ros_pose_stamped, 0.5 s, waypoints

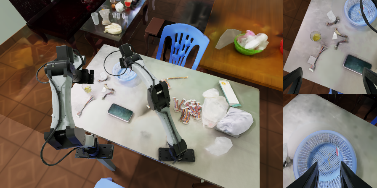R 550 90 147, 65 21 -73, 30 -95 -1, 35. L 288 274 303, 49 1 -87, 3 -100 1, 94. Camera -187 -35 956, 52 2 -85, 5 -100 1
right_pose: {position: {x: 0.5505, y: 0.0896, z: 0.1465}, orientation: {x: -0.921, y: -0.137, z: -0.360, w: 0.060}}
right_gripper: {position: 0.0350}
left_pose: {position: {x: 0.2877, y: 0.2737, z: 0.3033}, orientation: {x: 0.967, y: 0.016, z: 0.253, w: 0.000}}
left_gripper: {position: 0.0939}

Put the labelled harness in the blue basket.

right_pose: {position: {x: 0.5166, y: 0.0344, z: 0.1754}, orientation: {x: -0.936, y: -0.111, z: -0.330, w: 0.040}}
right_gripper: {position: 0.0443}
left_pose: {position: {x: 0.3209, y: 0.2796, z: 0.2704}, orientation: {x: 0.965, y: 0.123, z: 0.231, w: -0.009}}
left_gripper: {position: 0.0874}
